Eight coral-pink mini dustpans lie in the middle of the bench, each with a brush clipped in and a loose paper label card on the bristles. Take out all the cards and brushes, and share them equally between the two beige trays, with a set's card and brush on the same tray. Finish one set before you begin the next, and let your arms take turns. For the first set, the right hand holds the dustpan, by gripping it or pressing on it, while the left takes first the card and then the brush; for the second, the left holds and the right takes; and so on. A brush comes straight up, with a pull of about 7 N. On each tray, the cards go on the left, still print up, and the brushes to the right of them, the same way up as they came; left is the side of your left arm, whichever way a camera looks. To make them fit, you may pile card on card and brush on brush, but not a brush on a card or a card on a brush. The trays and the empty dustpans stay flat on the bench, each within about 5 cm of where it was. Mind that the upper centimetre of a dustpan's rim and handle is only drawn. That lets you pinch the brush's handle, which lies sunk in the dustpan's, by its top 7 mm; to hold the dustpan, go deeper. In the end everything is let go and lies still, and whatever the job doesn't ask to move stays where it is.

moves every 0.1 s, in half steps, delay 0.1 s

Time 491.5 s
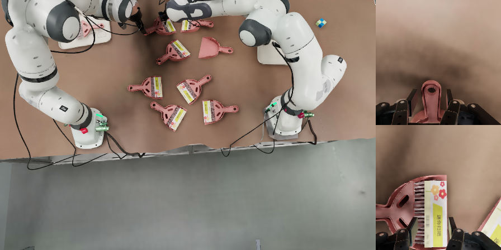C578 R469787467479597509589515543051e569682388 L431786453511599506458499591048e390645365

R499514504 L509526498
R497506503 L508520500
L510518501
R496500501 L510520501
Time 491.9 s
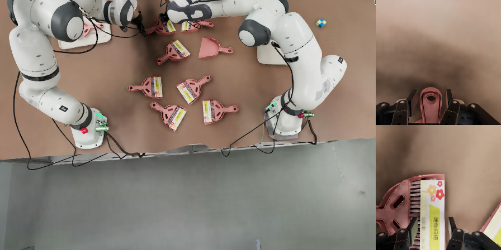C578 R469789467479597509589516543051e569684388 L431790453511599506458499591048e391647367

R496502499 L512520501
L512520501
L512518501497498495500
L512514501497498495500
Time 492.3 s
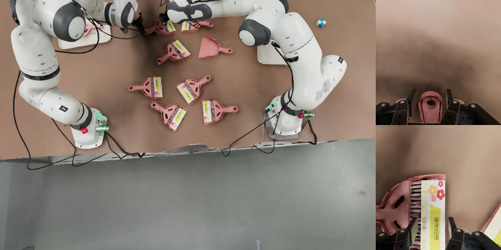C578 R469789467478597508589516544051e569684388 L431792452510599507458498591048e392649368

L514508503498498493500
L513504505500498494500
L513502505500498494500
L513502505500498494500
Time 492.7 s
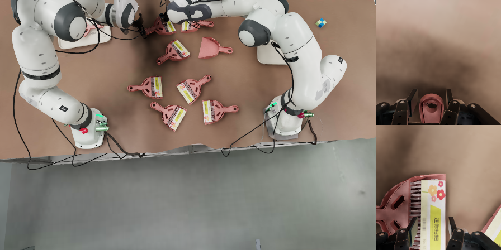C578 R469790467478597508589516543051e569684388 L431794452510599506458498591048e392649368

L511502505498498493500
L509502504
L505502505
L503502505
